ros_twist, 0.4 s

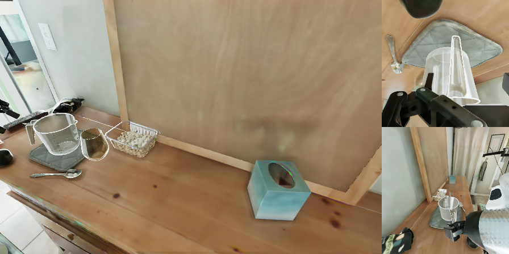R 299 231 125, 44 -53 -72, 77 63 1, 87. Camera 75 -563 524, 75 33 -57, 44 -90 5

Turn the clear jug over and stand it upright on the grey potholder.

twist: {linear: {x: 0.001, y: -0.001, z: -0.001}, angular: {x: 0.00, y: 0.00, z: 0.00}}
gripper: {position: 0.087}
